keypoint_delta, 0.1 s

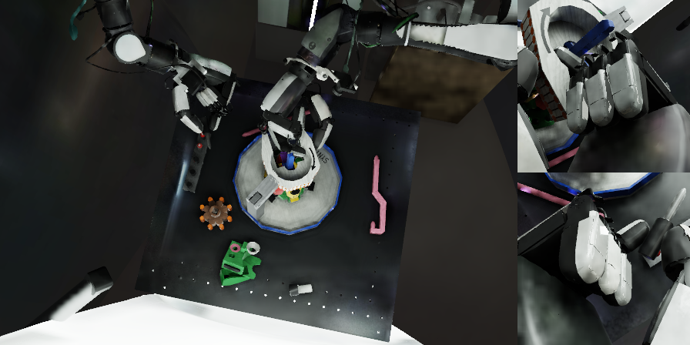R -107 1097 383, -1 64 -77, -87 -38 -30, 13, tips 20 90 71, 20 52 75, 16 74 8, 35 72 0, 52 73 -14. L 97 1029 316, 36 69 -63, -89 4 -46, 15, tips 33 -88 66, 30 -45 68, 20 -72 11, 36 -69 -3, 50 -67 -14. Camera 1182, 0 97 25, 100 0 0

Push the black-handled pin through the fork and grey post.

R511487467498475480526479485t500500500r500500500 L500500500514499507486500493t500500500i500501500
